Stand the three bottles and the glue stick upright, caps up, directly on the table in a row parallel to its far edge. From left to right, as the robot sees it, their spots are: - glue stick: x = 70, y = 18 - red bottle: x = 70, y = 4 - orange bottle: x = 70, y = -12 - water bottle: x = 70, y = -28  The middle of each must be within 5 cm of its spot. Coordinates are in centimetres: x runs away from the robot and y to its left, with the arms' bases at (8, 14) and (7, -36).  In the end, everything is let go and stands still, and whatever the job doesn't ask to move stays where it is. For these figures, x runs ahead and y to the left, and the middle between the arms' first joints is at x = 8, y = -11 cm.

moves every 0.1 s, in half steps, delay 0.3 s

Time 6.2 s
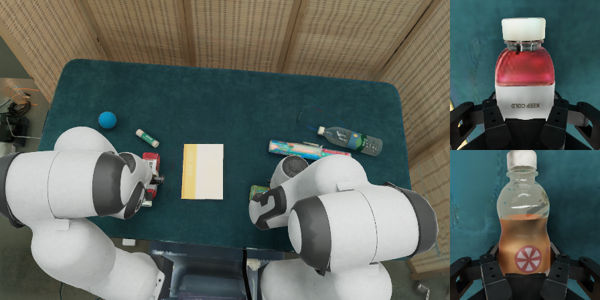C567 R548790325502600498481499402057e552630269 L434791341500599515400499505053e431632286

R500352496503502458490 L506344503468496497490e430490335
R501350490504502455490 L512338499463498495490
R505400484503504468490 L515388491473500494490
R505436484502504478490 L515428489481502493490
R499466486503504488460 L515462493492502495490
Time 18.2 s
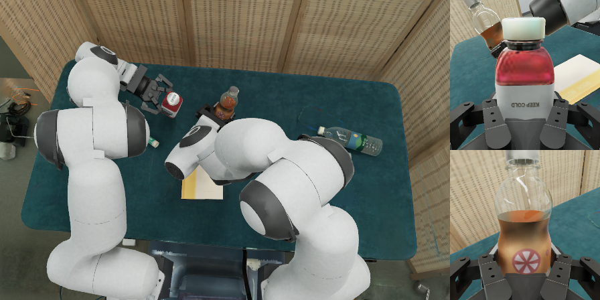C567 R503758400541535584586516451057e531644296 L460757401586542471460520410053e432660327

R492540579526474476490 L514544547463474471490
R491534567522478480490 L509542535468480473490
R490520549517488489490 L506524520476488478490
R491518535514494495490 L501518512483496483490
R490514525512500501490 L498514506487500489490
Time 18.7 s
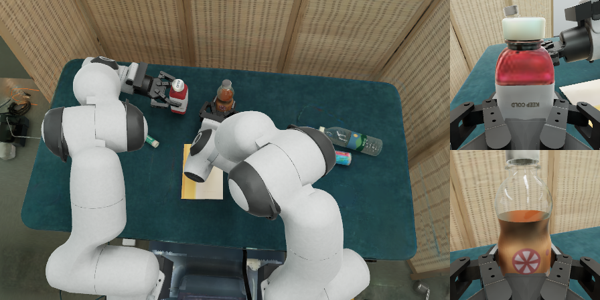C567 R503766412527518595596503472057e527653305 L464765412596524485482507402053e428672334

R492514519510500503490 L498512502489502491490
R493516517508502503490 L498512502491502491490
R497516516508502503490 L500514500491502491490
R499514518508502503490 L498516500491502491490
R499514518508502503490 L498518500491502491490
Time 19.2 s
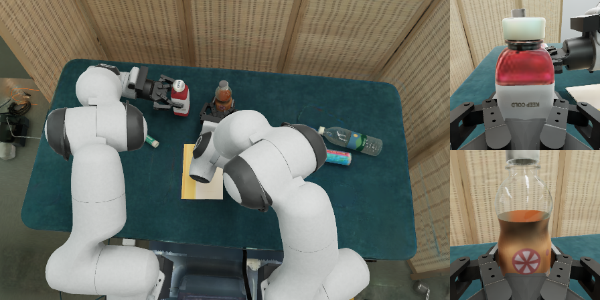C567 R502771414524515596597501475057e525658309 L464769414597521487486504401053e427677337

R499512518508502503490 L498518500493502491490
R499510516508502503490 L498516500493502491490
R499510516506502503490 L500516500493502493490
R501510514506502505490 L500516500493502493490
R501510514506502505490 L500516500493502493490
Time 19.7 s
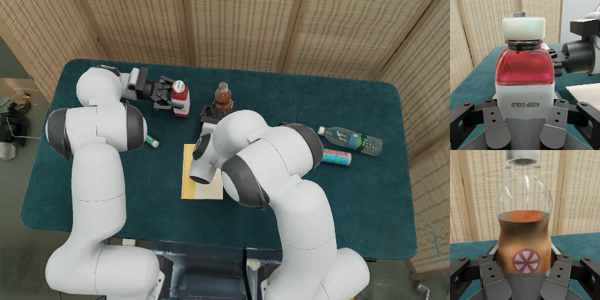C567 R502773415524514596597500476057e525660311 L464770414597520487486504401053e426678337

R501510514506502505490 L500516500493502493490
R501510514506502503490 L500516498494502495490
R499510512 L500516498494502497490
R499510510 L504516496
R498510506 L504516496
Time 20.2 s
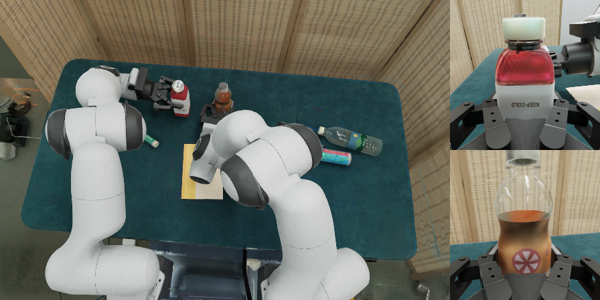C567 R502773415524512596597502475057e524661311 L464770414598517486485503401053e425680338

R500510502 L505516494
R500508500 L505516494
R502508500 L505516494
R502508498 L505516494
R500506500498500502529 L504510496498500504532
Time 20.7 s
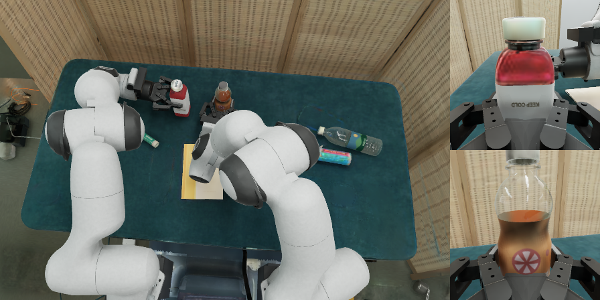C567 R502773417525510596597503475057e524662312 L463770415598515485485502401053e424682339

R500502500498500502529 L502504498498500504532
R500502498498500502529 L500502498498500504532
R500498496498500500522 L496500500498500504525
R492480473498500500513 L468484505500500504517
R484464449 L443470509500500504509
R477436414 L407442514
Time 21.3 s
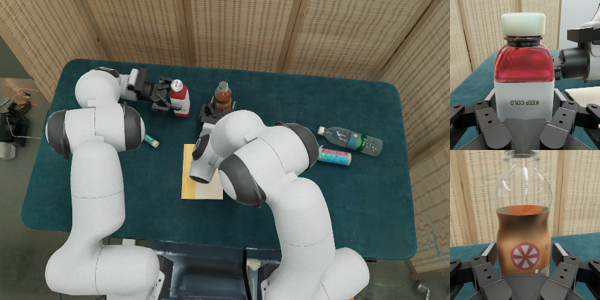C567 R502775416525511596597503475081e523662312 L464771414598515485485501401076e423682339

R476406382 L381420512
R508398379495512510500 L395436497501506510474
R545398388490522521500 L424460484503510518474
R561414417490522521500 L462480477501510518477
R583426431486524525500 L484486471504512520486
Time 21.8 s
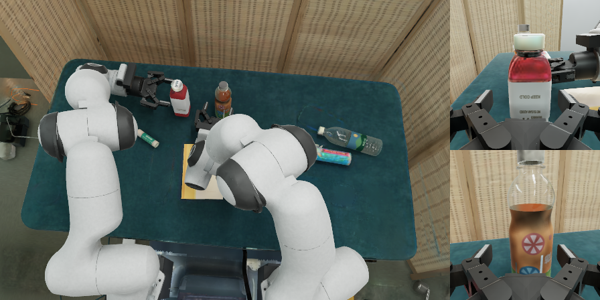C567 R496771406525513596597504475085e523658307 L450764418598514487487502401082e419682338

R593438438482526528500 L485486469504514522495
R588450445482524526500 L484486471506512522500
R592450444482526528500 L476482472508512523500
R594450444480526530500 L471482470510512523500
R582456447482524528500 L474484472510512521500
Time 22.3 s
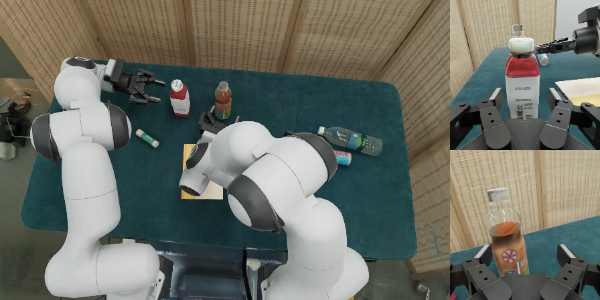C567 R507761397536523590590515460085e529645296 L444763416596522482481502402059e416681337

R588456449482524530500 L471486470510512523500
R594458450482526530500 L471490468512512523500
R586462453484522527500 L475490470510510523500
R593464454484524527500 L475492470512510523500
R597466456482526530500 L475492468512510525500
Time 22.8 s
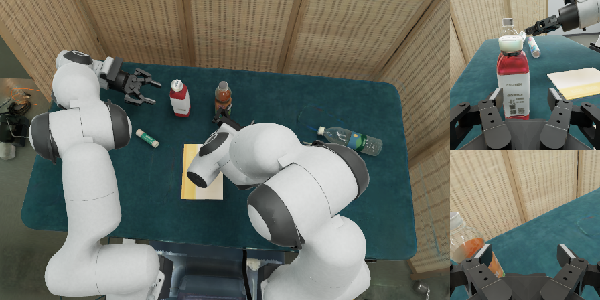C567 R520757392544539581580525445085e537638288 L440763413592530477475503403059e417678336

R585470457484522525500 L477492468512510521500
R589470461482522526500 L475492464512510523500
R591472460480524528500 L475492460512510523500
R579476461482520524500 L477492462510508521500
R583476465482520526500 L477490460510508521500
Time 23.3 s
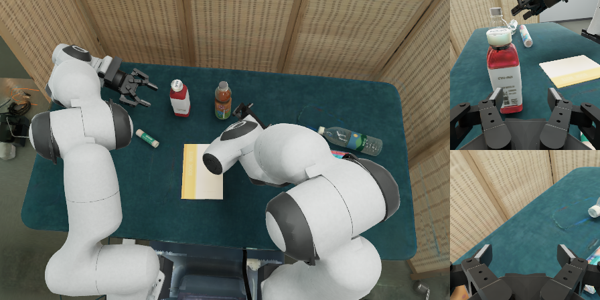C567 R536755390548553570564533431085e544633281 L437763411588540473469504405059e419675335

R585478465482522530500 L474492458512510523500
R573480466484518527500 L477492460512508521500
R578480470482520528500 L476492458512510521500
R580482469482520530500 L474492458512510521500
R566482471484518527500 L477492460512510519500
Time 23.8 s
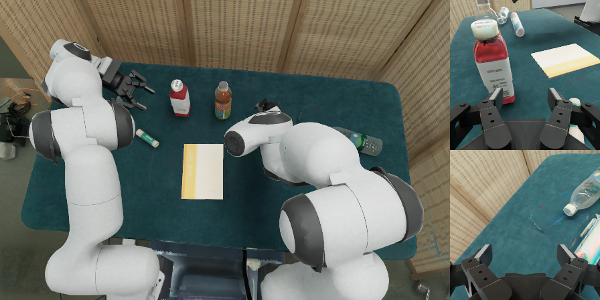C567 R552754388549567556546534418085e550631277 L433765408582549470464504407059e421672334

R572482476486518529500 L476494458512510521500
R574484478485520531500 L476494456512510521500
R563484481488516527500 L478494458512508519500
R569484486488516529500 L476494456512510519500
R571484490488518531500 L474494454512510521500
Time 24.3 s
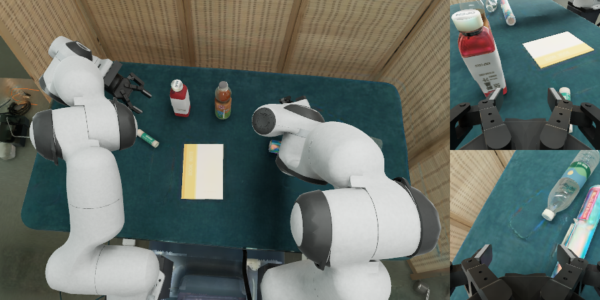C567 R566754386545579542529532410085e554631275 L430766405576557468459504409059e423669333

R562484493490516527500 L476494456512510519500
R568488498490516529500 L478494456512510519500
R572494502488518531500 L478494454512512521500
R562496503490516527500 L478494456512510519500
R573502506488518527500 L478494454512512519500
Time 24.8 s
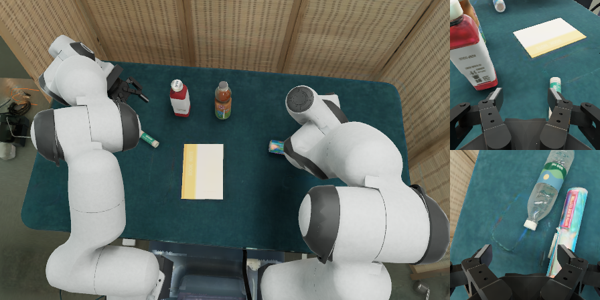C567 R582754383535590526507525403085e557631275 L427768401568565467454503411059e427665330

R579506506486520527500 L476496454512512519500
R567504505488516525500 L476494456511512517500
R573506508488516525500 L476496456511512517500
R571506506488516525500 L478496456511512517500
R565506507488516525500 L478496458509510517500
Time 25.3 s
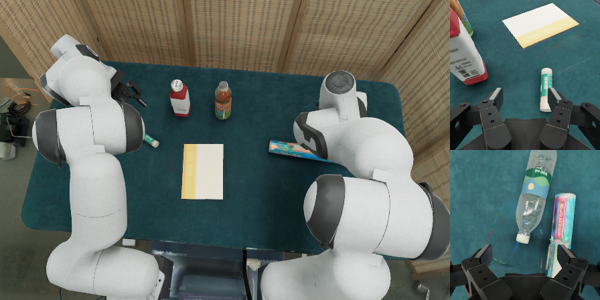C567 R594756383523596515490518402085e560632278 L424771399560572466450502414059e429662328

R547500508493510519500 L483492461509508513500
R539500509495508516500 L485490463509508511500
R529500508495506516500 L485490465509508511500
R526498504495506516500 L485490465507508511500
R526496504497506514500 L485490467507508509500
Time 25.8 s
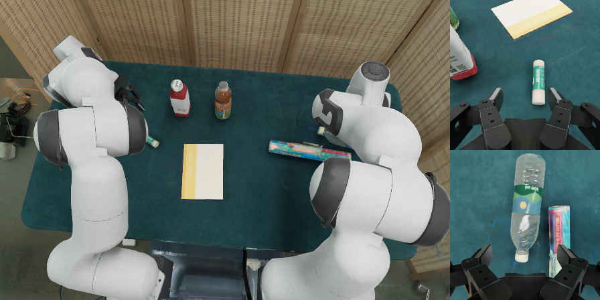C567 R607759383511599505475508404085e564635286 L422773396553578466446500416059e432659326

R522494504497504514500 L487488467507508509500
R520494504499502512500 L485488469507508507500
R516492505499502512500 L485488469507508507500
R516492505499502512500 L487488469507506507500
R514490505501502512500 L488488471507506507500
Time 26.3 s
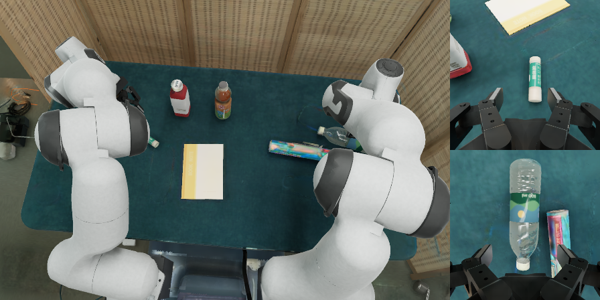C567 R612761382505600500469502405085e566638290 L421774395549580466444499417059e433658325

R510488505501500510500 L490486471507506507500
R506486505503498508500 L490484473506506505500
R500484506502496506500 L490482473506506505500
R498484506504496506500 L490482473506506503500
R496484504504496506500 L490482473506504503500
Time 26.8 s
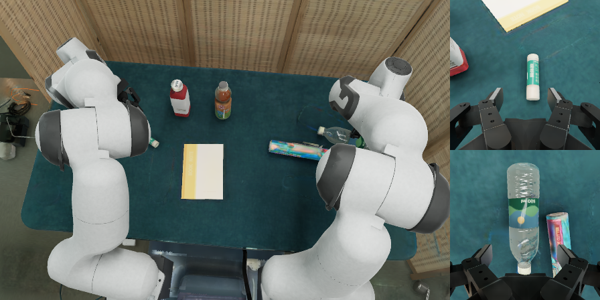C567 R615762382502600498466499406085e567639292 L420775394547581466443499418059e433657325

R496484504504496506500 L494482474
R496484502502496506500 L498488476
R498486500 L500494480
R496488498 L501502486
R496492498 L502508494
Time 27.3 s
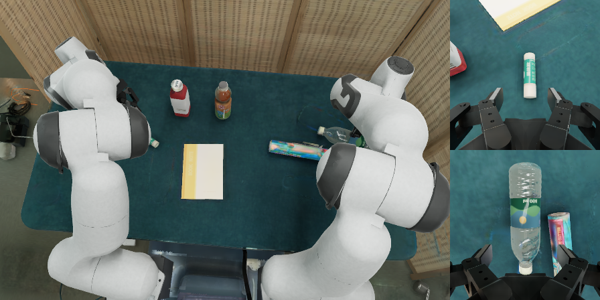C567 R615762383501600499467499406085e568639292 L419773393545583468442500419059e434655323

R494494497 L500508500
R494496497 L500506504
R496498496 L499504508
R498500494 L499504508
R500502494 L499504508
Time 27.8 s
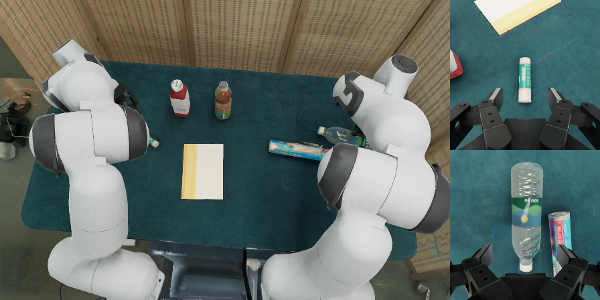C567 R615760384499600499468499405085e568639292 L419772390546583468442500419059e434653321

R500502494 L499504508
R500502494 L499502508
R498502496 L499504508
L498504506
L498504504
hold
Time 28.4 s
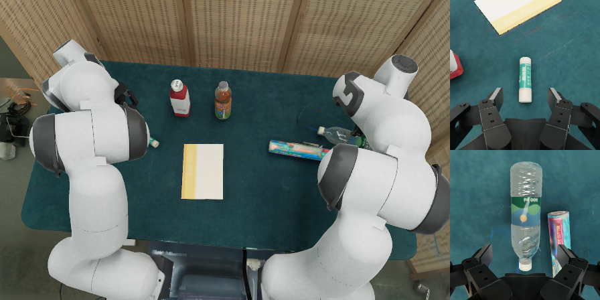C567 R615760383499600499468499405085e568639291 L419772390545583468442500419059e434653321

hold
hold
L502496500
L502494498
R520520496499502490500 L515506489493500493500
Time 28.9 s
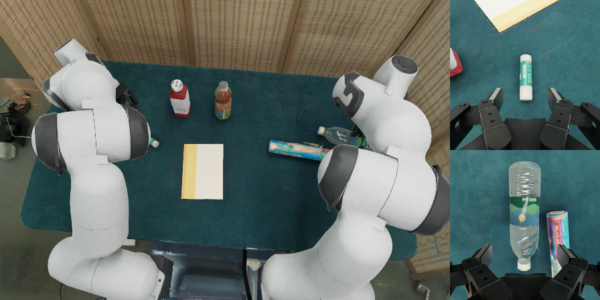C567 R614760383499600499468499405085e568639291 L419773391544583467441500419059e434654322

R537538489494502480500 L526516478489500487500
R549564484492502473500 L534532475487500483500
R555584483490502471500 L536546475489498483500
R551592490492502473500 L532550479491500483500
R550600496492502475500 L530554479491500485500
R550602498492502475500 L530556479491502485500
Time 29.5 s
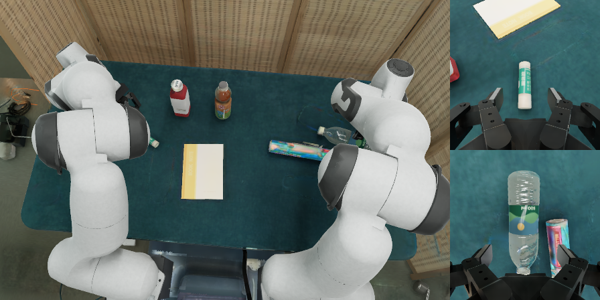C567 R619765380507600497467500405085e568640293 L422776388549579463442499419059e434656323

R550604498492500475500 L533558481493502485500
R544584502492500479500 L527546486495502486500
R535574505492500475500 L519538490493502483500
R529566510489500469500 L512532497490502481500
R523548516492500473500 L504522502493502485500
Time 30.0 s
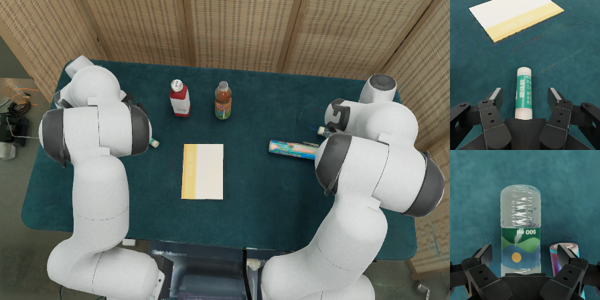C567 R624780377518598493467499406085e569645301 L427786384555573459442498418059e433661328

R520534520494500480500 L500516506497502488500
R520522522499500486460 L500510506499502492460
R526512520499500488460 L504504506502502494460
R528508518499500490460 L506500503502502496460
R525508516499500490460 L506498503502500496460
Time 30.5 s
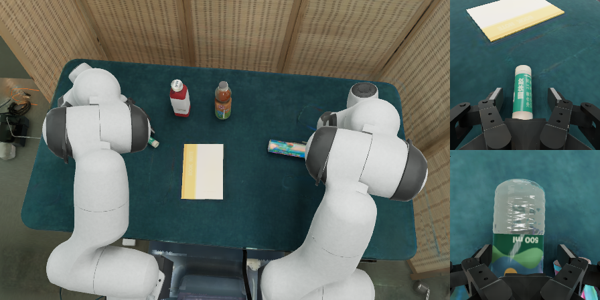C567 R625789376527596489467498406082e567650308 L429792382560567455442498419056e431667332

R523508516499500490460 L506500500502500496461
R517512513499500492460 L504500496500502496470
R511482511502500502460 L504472496504502504476
R505450508505500512460 L504442496509502509476
R502404504510500529490 L502396498520502524476
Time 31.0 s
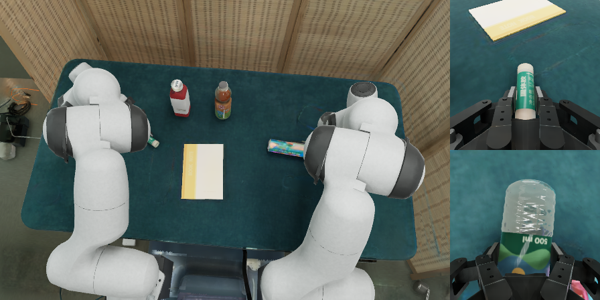C567 R628789377530595489466500406064e567651308 L429791383560566456442499419024e431667332

R496362496514498545490 L500356494527500538490
R491326491517498557490 L501326488534500547490
R489352487514496545490 L510358479525498536490
R481346486516494545490 L514360471527496534490
R471396486511492533490 L507414465518496523490
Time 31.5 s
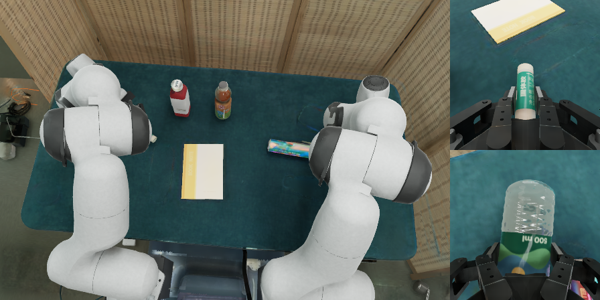C567 R630778380518598493464500407064e569648304 L427778387550578462440499420024e433658324

R465436489506492526490 L501454466511496517490
R469466490503492516490 L502482470507496509490
R471484490501494512490 L498500476503498508490
R473488490501494512490 L496504480503498508490
R477488490501494510490 L497502484503498508490
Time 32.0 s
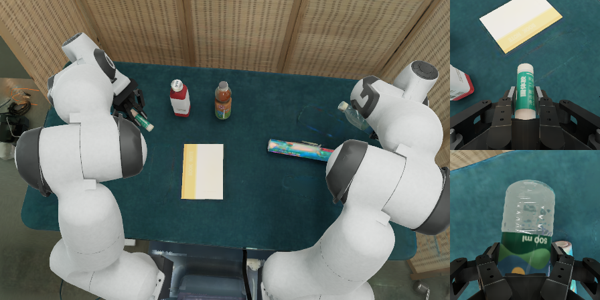C567 R631761380503600500464501407064e572641293 L429761386541587471441501419024e435642308

R485486489503496508490 L499496488
R491484491502496506490 L501490492
R493484491 L502490496
R495490492 L500492498
R494496495
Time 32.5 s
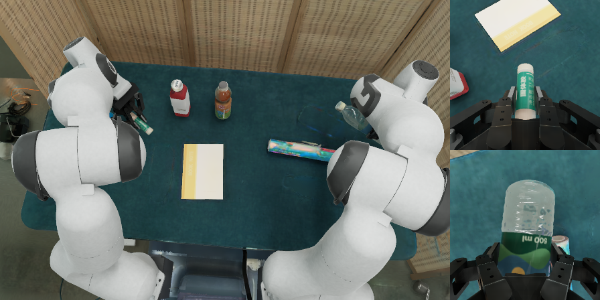C567 R629760379499600500466499406064e572640292 L429762384538588472441499419024e435640305

R496502496
R496506498 L498504502
R500506500 L500506504
R502504502 L500504504
R504502504 L500504504
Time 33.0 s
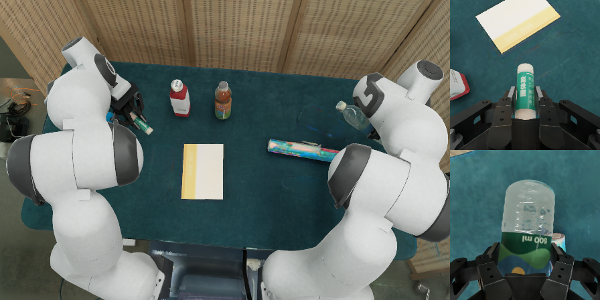C567 R628759378497600500467499405064e572639290 L429760383538588473442500419024e435639303

R504500506 L500504504
R504500506 L500504504
R504500506 L500504504
R504500506 L500504504
R504502504 L498504504
R504502504 L498504504
R502502504 L500502506
L500500506
L500498504
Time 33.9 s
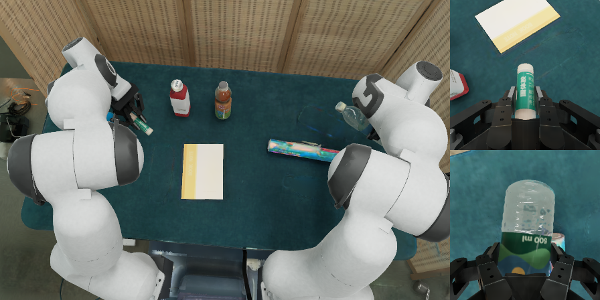C567 R628759378498600500467500405064e572639290 L429761383538588473442500419024e435639304

hold
hold
hold
hold
R473498512503500510490 L497496512508504505490
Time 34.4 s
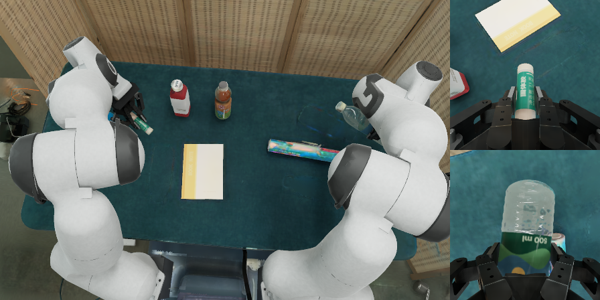C567 R628759378498600501467500405063e572639290 L429761384537589473442500419024e435640304

R444494523506498520490 L496492524517510511490
R430492528506496526490 L496490528521512514490
R414488529506492530490 L498486530524516518490
R408486530509490533490 L500484530528518520490
R414484527509490531490 L500484524526516518490
R414484525509488533490 L500486522528516518490
R412484525509488535490 L497490518528514520490
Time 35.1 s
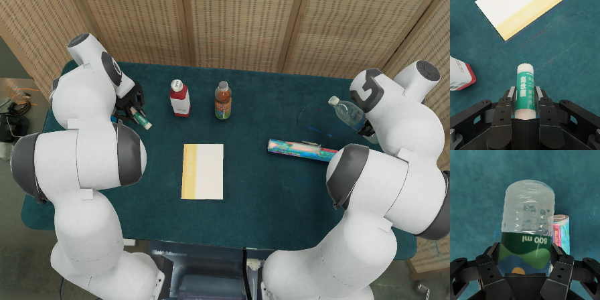C567 R616758383485599506467500406063e571639290 L427761391527594481437503422024e436639303

R420484523509488533490 L497492514526514518490
R418486525509490533490 L499496514528514518490
R414488529509490535490 L499498516528514518490
R420490527509490533490 L499498514526514518490
R418492529509488535490 L499502514526514518490
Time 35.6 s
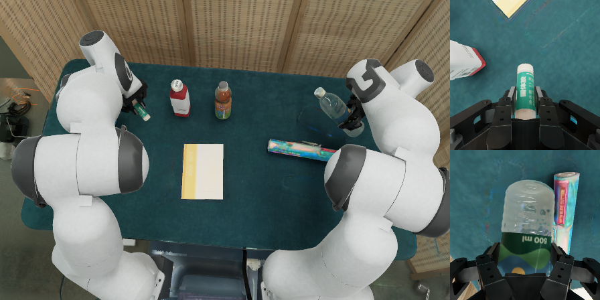C567 R600757389467594511471500404063e571639291 L426760399514599495430506429024e438638301

R414494531511488535490 L499504516528514518490
R420494529511488533490 L499504514525514516490
R418496531511488535490 L499510514526514518490
R414496533511488537490 L497514516528514520490
R420496531511490535490 L497516514526514520490
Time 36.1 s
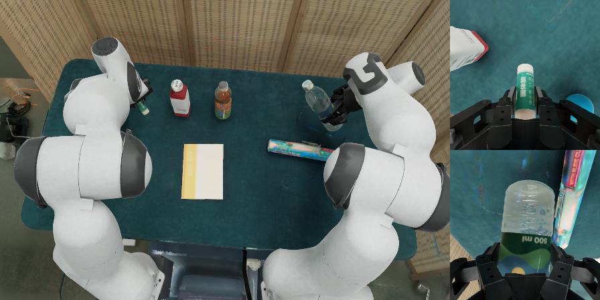C567 R584756394449585515474501403063e571641293 L425761405502599511423508437024e440638300

R418498533511490535490 L497522514526514520490
R414500533513488537490 L495528516526514522490
R420498531513488535490 L493528517524512520490
R418502533513488535490 L493532515526512522490
R417504535513490537490 L493534517526514522490
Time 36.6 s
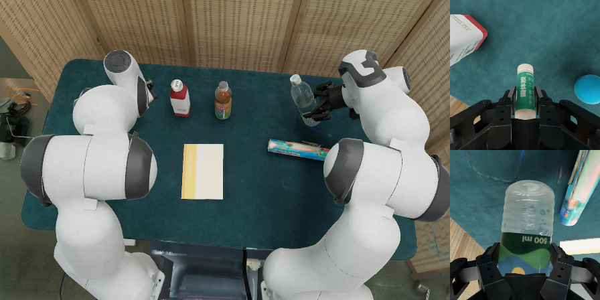C567 R569757400433572517477502403063e573644298 L425764410492596528417509445024e443639301

R422504532513490535490 L493532513526512522490
R420512533513490537490 L493536511526512522490
R421516535515490539490 L493538511526514524490
R426516532513490537490 L491534509524512522490
R436528531515490537490 L490536505524512522490
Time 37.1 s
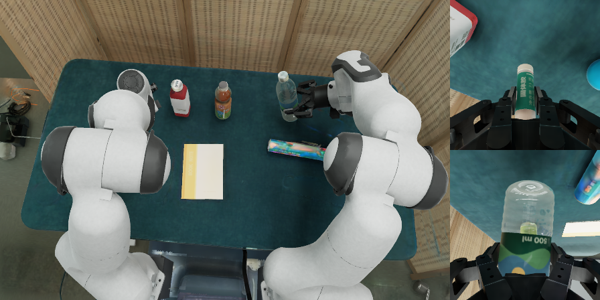C567 R555759405421559518480503402063e575649303 L425768414484589543412507453024e448643305

R446532528515490535490 L490532505524510520490
R456532526515492533490 L490530503524510518490
R464526523512494529490 L490526501521508516490
R478522520510494523490 L492526499515504511490
R487514515509496517490 L494526497509502507490
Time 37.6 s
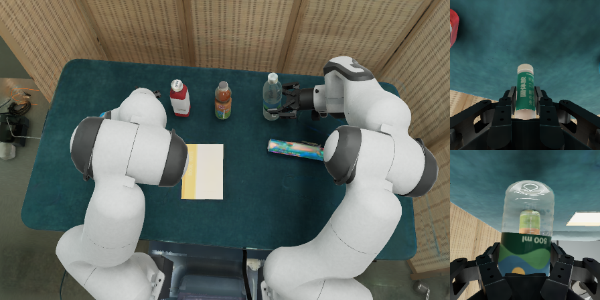C567 R541767409411542517483505402063e578659312 L425775417478578558408502462024e456651313

R495506512507496513490 L496524496
R499500510507498511490 L498520500
R499498508507498509490 L498518502
R499500508507498507490 L498518504
R497504506507498507490 L498518504
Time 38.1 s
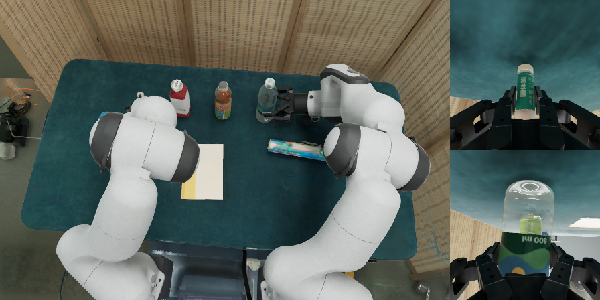C567 R538774410408535517484506401063e581666316 L424781416475574562407499465024e460658317

R497508506507498507490 L496516504
R497508506507498507490 L494510504
R497508506506498505490 L492506505
R497508506506498505490 L492506503
R497508506506498505490 L494506500
